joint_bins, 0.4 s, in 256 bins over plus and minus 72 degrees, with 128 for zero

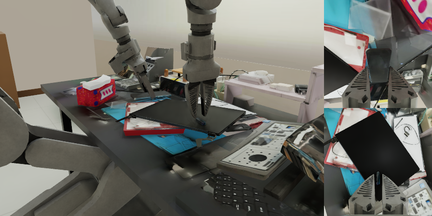R joints -2 -52 -95 -101 23 -59 54, 549 -219 72, 11 8 -99, 96 -25 9, 25. L joints -17 38 133 -97 45 -18 -34, 598 153 35, 40 -7 -91, 21 98 1, 74. Camera 36 -763 356, 53 77 -34, 82 -57 0

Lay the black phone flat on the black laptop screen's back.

136 119 128 130 130 120 138 56 120 112 125 139 152 101 165 136
